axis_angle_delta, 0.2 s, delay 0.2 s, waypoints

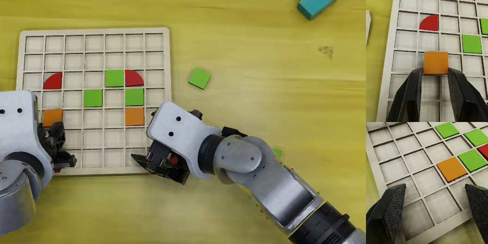R 299 32 16, 36 76 -54, 91 -41 3, 59. L 309 161 35, 70 -4 -72, 5 -99 11, 24. Camera 100 -19 705, 31 0 -95, 1 -100 0

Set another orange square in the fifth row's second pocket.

right position: -0.9 -0.6 -1.8; rotation: -0.74 0.67 -0.03 5.1; gripper: 5.9
left position: 0.1 0.4 -1.2; rotation: 0.02 0.78 0.62 0.3; gripper: 1.7
